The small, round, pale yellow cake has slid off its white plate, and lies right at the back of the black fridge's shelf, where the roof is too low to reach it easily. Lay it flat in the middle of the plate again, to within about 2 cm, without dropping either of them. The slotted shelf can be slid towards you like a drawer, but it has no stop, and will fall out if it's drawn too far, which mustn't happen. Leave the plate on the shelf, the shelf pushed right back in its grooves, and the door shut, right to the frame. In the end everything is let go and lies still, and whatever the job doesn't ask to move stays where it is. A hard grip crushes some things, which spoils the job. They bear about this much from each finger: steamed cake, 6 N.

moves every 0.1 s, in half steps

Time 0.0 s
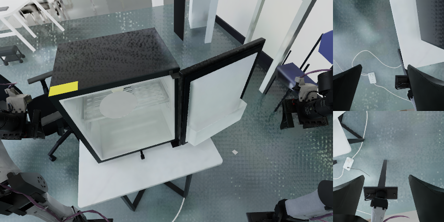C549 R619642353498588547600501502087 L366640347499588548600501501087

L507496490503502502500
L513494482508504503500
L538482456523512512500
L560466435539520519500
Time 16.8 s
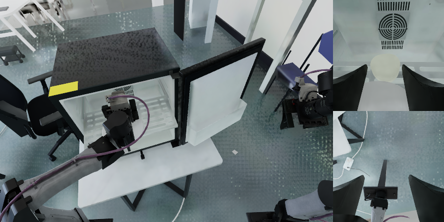C549 R619642353498588547600501502087 L449630376473499596596501527065

L500502503499500502495
L502502501499500502495
L502502501499500502495
L502502501499500502495
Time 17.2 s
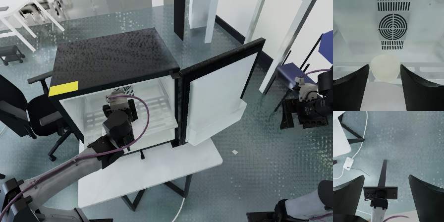C549 R619642353498588547600501502087 L449630376473499596596501527058

L502502501499500502495
L502502501499500502495
L502502501499500502495
L502500501499500502495
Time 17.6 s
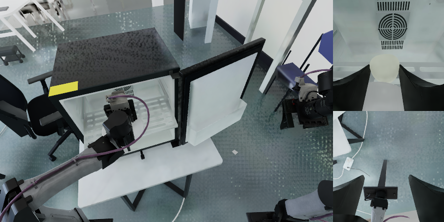C549 R619642353498588547600501502087 L449630376473499596596501527051

hold
hold
hold
hold
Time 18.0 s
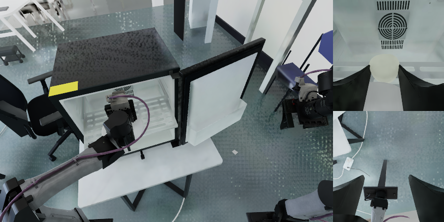C549 R619642353498588547600501502087 L450630376473499596596501527050

hold
hold
hold
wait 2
L501494498503500500500
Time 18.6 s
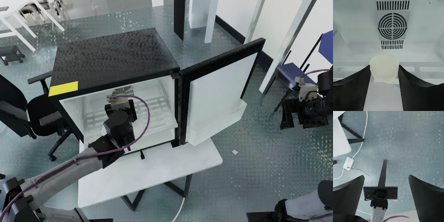C549 R619642353498588547600501502087 L450630376473499596596502527049

L500490497506500502500
L501480496510500503500
L500478493511500506500
L500480483508500506500
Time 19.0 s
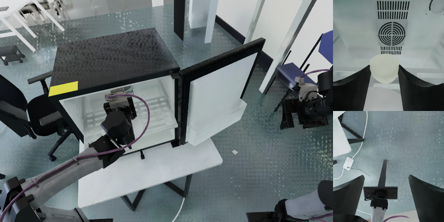C549 R619642353498588547600501502087 L450626377473493596596499527049

L502482474504500508500
L508486446496504505500
L505484422493508500500
L498484402490512493500
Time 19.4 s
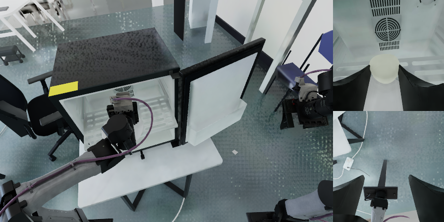C549 R619642353498588547600501502087 L454625370480497598597509521049

L493488395489514484500
L496500405491512481500
L503508418497508478500
L503508442500502480500
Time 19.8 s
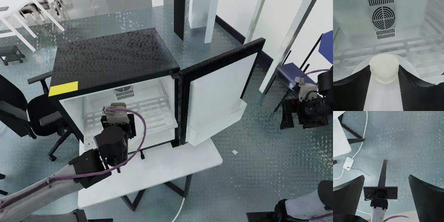C549 R619642353498588547600501502087 L455625356489504599599508511049

L495514459501498486500
L489510477501494488500
L486506485502494491500
L487502488503494492500
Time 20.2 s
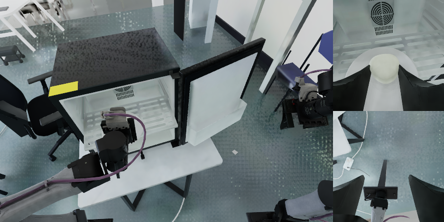C549 R619642353498588547600501502087 L456627352489506599599505510049

L488500489502496494500
L488502489502496494500
L487502490502496494500
L489500492
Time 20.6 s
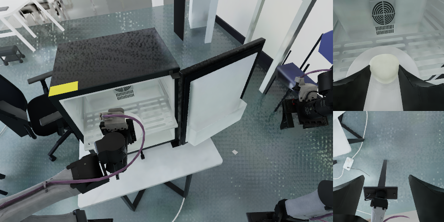C549 R619642353498588547600501502087 L455627352488505599599503512049

L494500495
hold
hold
hold
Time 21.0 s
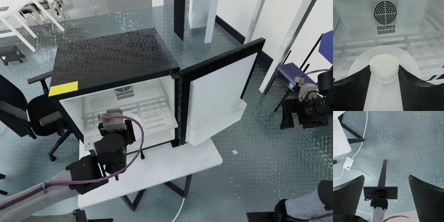C549 R619642353498588547600501502087 L454627351487505599599502513049

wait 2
L500508500
L498516499
L497522500
L497524500
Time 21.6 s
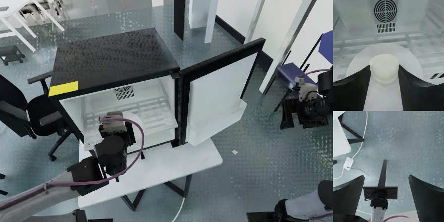C549 R619642353498588547600501502087 L454630351487505599599502513049

L498518499
L500512500
L500504500500502500522
L500502500500502500522
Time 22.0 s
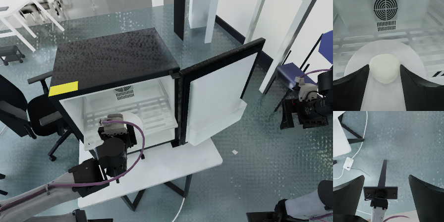C549 R619642353498588547600501502087 L453632351487505599599502513064

L502500501500502500513
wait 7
L501492498
L502484494
L503464472500502500500
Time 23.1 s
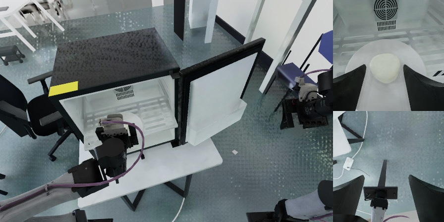C549 R619642353498588547600501502087 L454632350488506599599504512071

L507444453501504498500
L516436435505508506500
L516440427508508516500
L523462442506508542500
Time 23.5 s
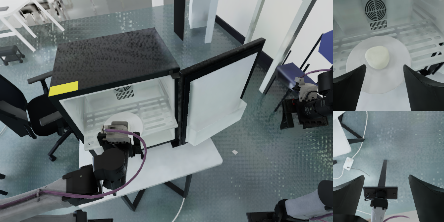C549 R619642353498588547600501502087 L460627340498505600600510501071

L528474459508506563500
L534486471507506582494
L539504474505508601494
L538516479506506609494
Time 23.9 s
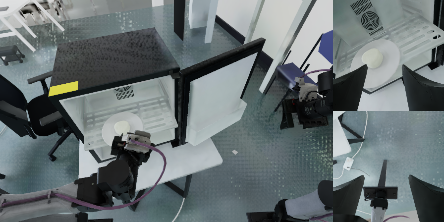C549 R619642353498588547600501502087 L469625335505500600591541495065

L537520483508506610500
L528532489508504613500
L525538493508504610500
L522542497509504609500
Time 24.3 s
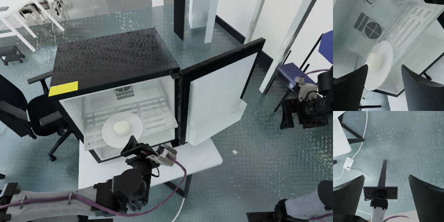C549 R619642353498588547600501502087 L475630333509499600560579495064

L526542499510506607500
L526542502511506600495
L526538505508506593495
L523530522507506575500
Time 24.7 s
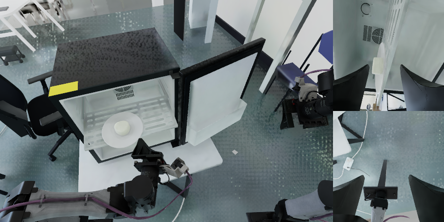C549 R619642353498588547600501502087 L478636334512500599519598498059

L520524540504506558500
L513516542504504538500
L511512536502504521500
L510508520500504513500
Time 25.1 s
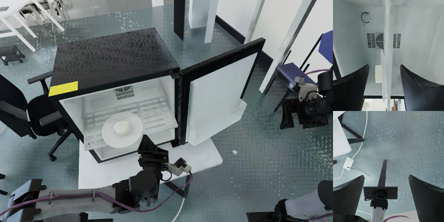C549 R619642353498588547600501502087 L479638339513500599501600500059

L507506510501502508500
L505506506500502507500
L504506505500500507500
L502508507
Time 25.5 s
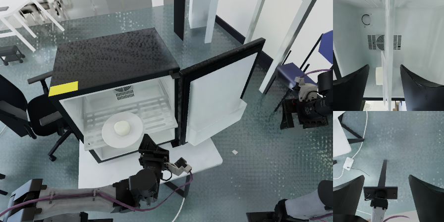C549 R619642353498588547600501502087 L480638340514500599500600500059

L501508506
L502506504
L500504503
hold
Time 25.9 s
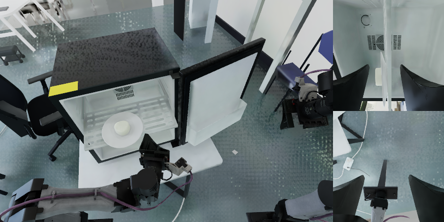C549 R619642353498588547600501502087 L480639340514501599498600500059

hold
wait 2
L500500510
L500500520
L499500542
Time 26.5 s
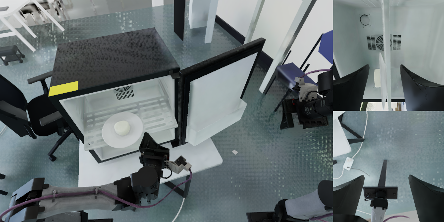C549 R619642353498588547600501502087 L480640343513501599497600499059

L501498556
L504494552
L509488539502506494500
L513480520502508491460
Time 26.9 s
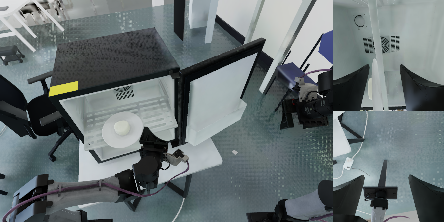C549 R619642353498588547600501502087 L478643351512503599494600498051

L511476508502506491460
L510474503503504490460
L507478500503502490480
L506486502500502493490
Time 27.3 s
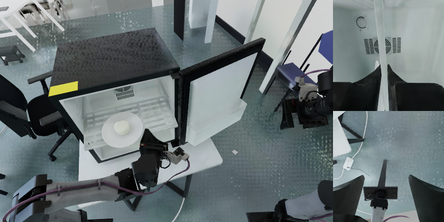C549 R619642353498588547600501502087 L479641351513502599495600499010

L506490502502502494491
L506488502502502494491
L506490502
L506490502
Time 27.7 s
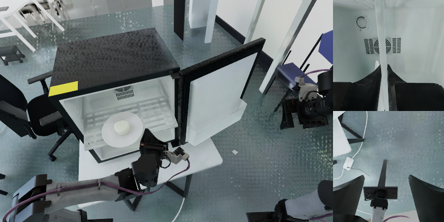C549 R619642353498588547600501502087 L479641351513502599497600499010

L504492501
L504494501
L503496500
L503496500
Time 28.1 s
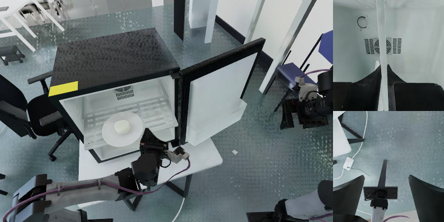C549 R619642353498588547600501502087 L479640352514501599498600499009

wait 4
R498506513501502506500 L502498504
R495512524503504512500 L500494507
R487528558506508529489 L496490519
R482544581505512544489 L494488528
R476560607504516562481 L487490545499498502493
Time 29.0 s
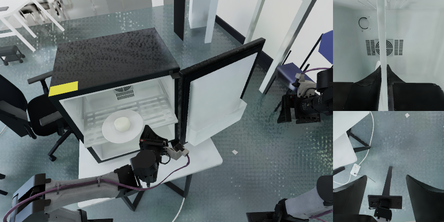C549 R619645364491584553599512498074 L479638355514500599499600500008

R468566618504516575487 L484494555
R464566620505516584481 L478496563499494502493
R459560616507516588488 L478496563
R461556610505514591481 L477496568
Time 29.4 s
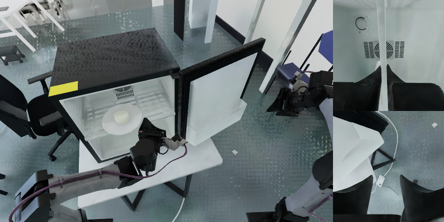C549 R618656387468572562589546493050 L477638363513501599499600499008

R500500500500500500488 L500500500500500500493
R500500500500500500493 L500500500
R510478507513498490500 L500500493
R502478521516500499500 L500500493
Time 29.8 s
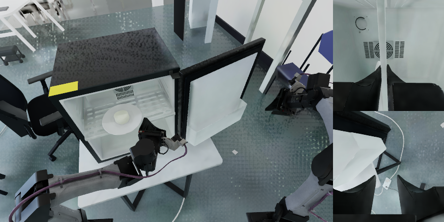C549 R618659389466571562586549490041 L477638363513501599499600499008

R496488502 L499502494
R496490502 L498502496
R496490499 L498502496
R496490499 L499502494
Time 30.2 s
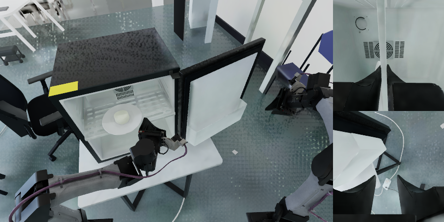C549 R618659390467570563586549491041 L477638363513501599499600499008

R494494508504500508500 L493500492499504502493
R491498516505500514500 L487500490499510502493
R487512538503502532491 L485500496499510502493
R483530557502504548491 L483500503499510502493
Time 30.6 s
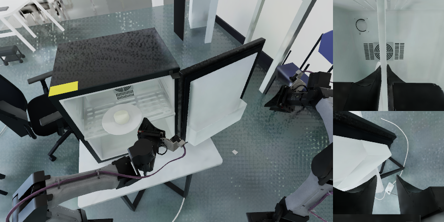C549 R617656395462562568583556495034 L477638363517501599499600499008

R482550574497504568486 L479500522
R479564579492504581491 L474500538
R477560578488500590486 L472500549
R476554572483498597490 L471500556
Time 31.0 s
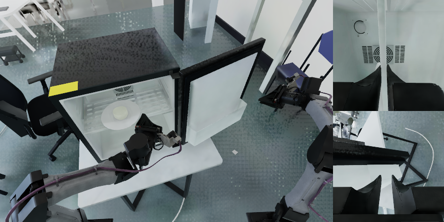C549 R616663412445540573559580500017 L475638369520502598499600499008

R478544563480492597488 L473500560
R477542555474488595493 L475500564499494502493
R452534552468480581491 L476502562499492502493
R428528556462476564500 L476502559499492502493
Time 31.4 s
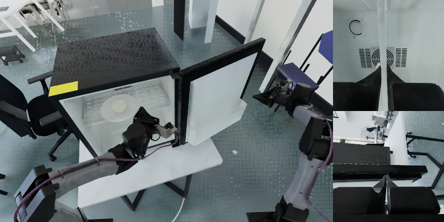C549 R613669424430516570523597501000 L472638379519502598499600498008

R404510569470472540500 L478502546499492502493
R384490576483468523500 L484502535499494502493
R386488557493466510500 L489502519
R397500535496468505500 L490502513
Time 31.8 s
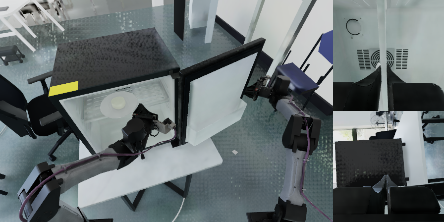C549 R595667435417512555511599494000 L471638383519502598499600498008

R425510517499476502500 L490502513499496502519
R448514509500482500500 L490502513499496502519
R474514505501490498500 L494502505499494502540
R489514504504494498500 L499502492499494502526
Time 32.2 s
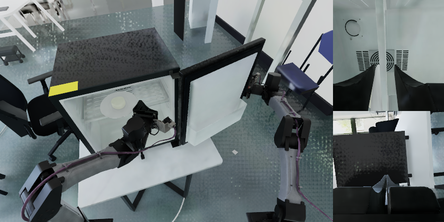C549 R588666436413512547510599494000 L471638385519502598498600498043

R495516504 L497500490500494500515
R496520505 L493502492500494500500
R495520506 L494502491
R495520506 L494502491
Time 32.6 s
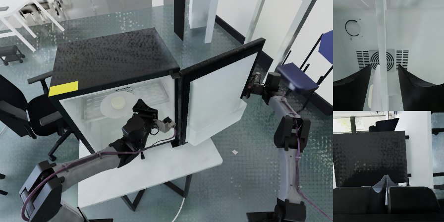C549 R588667437412512547510599495000 L471638385519502598498600498051

R495518504 L494502491
R494510501 L496502492
R494502501 L495502494
L495502494
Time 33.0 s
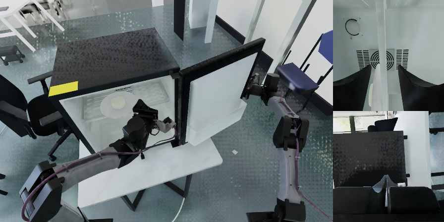C549 R587669437412512546511599495000 L471638384518502598498600498051

L495502496
L498502496
hold
hold
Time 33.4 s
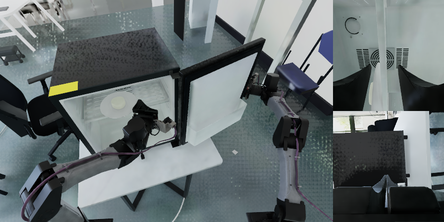C549 R587669437412512546511599495000 L471638384516502599498600498051

hold
hold
hold
R506500492 L504498485499500502519
R512500484 L508496469499500502519
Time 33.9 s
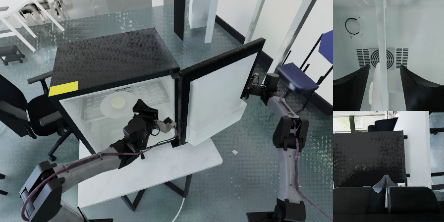C549 R587669437412512546511599495000 L471638383517502599498600498064

R529502444496498495500 L510496436496502499516
R545488409494496491500 L507496410492502497505
R556460367502494484500 L485490399481506486500
R558440344515494479500 L461488401471508476500
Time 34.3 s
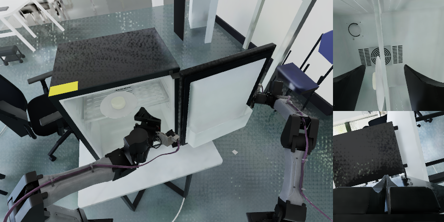C549 R593676422413523544514596476000 L473639368522512597494599489074

R553440328522494474500 L442482410469510462500
R547448326524494471500 L443480416468514452500
R537466326522492467500 L447492424467518451500
R530482328519492464500 L452502427463522453500
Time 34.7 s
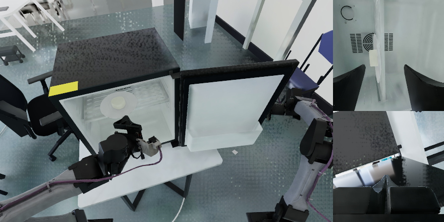C549 R600669393415533540523593472000 L460635353529524593509596473074

R519490330517492460500 L446508432460522453500
R511492331514490458500 L437508434459520455500
R497486329508488459500 L426504432458514452500
R487486329505486459500 L421496429457512451500
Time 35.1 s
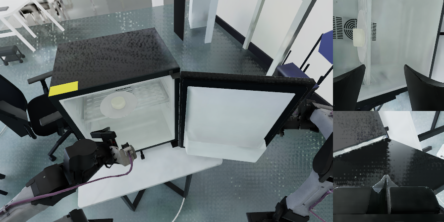C549 R599666365419547535539588472000 L444638342538538585522585452074

R472486330501486458500 L421486429458504452500
R462488330497486460500 L425474427462498450500
R445492335493482462500 L437476434467492453500
R432498340489480464500 L446478438471486456500
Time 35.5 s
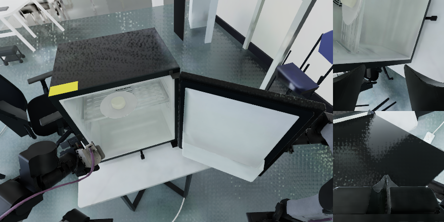C549 R591661338426562527557578476000 L425638331535548580544567441074

R411504352488472469500 L458474449475484459500
R399504361487472473500 L463470460481480461500
R390500379486472482500 L469468475486478465500
R387494394486474489500 L471472489489476467500
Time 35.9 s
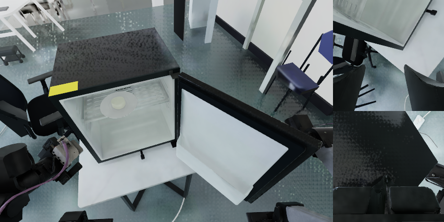C549 R572659316430571509571570495000 L413636325526552581567551446074

R378486412484482498500 L466476502487474470506
R371482419482488504500 L457480508489472472506
R363474433480502510500 L449478515489472474506
R360470446478512513500 L443480517491470476500
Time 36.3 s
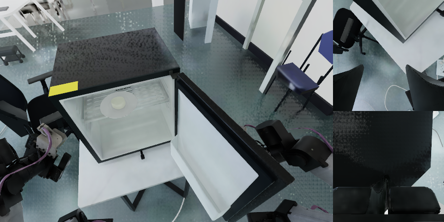C549 R547653304425566497565575512000 L402635325513557581584537460081

R357472471478528513500 L437482521491472478505
R353474493480540513500 L432486522489470477500
R351474524486556515500 L439490519490474480500
R353466548495568516500 L446492520490478483500
